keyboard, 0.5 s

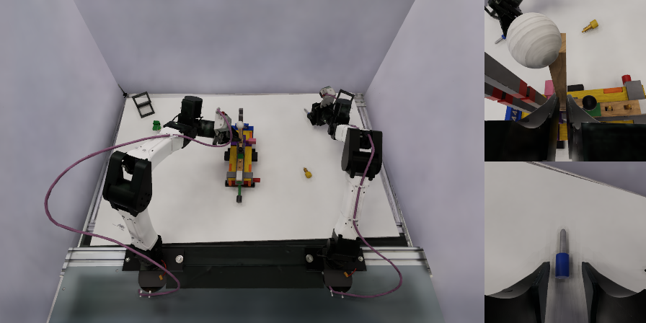R 311 930 804, -38 37 85, 91 -1 41, 37. L -20 773 562, 97 25 2, -4 24 -97, 10. Camera 961, -1 86 51, 100 1 0

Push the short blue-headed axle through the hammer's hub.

R> f1 L> s1 x10
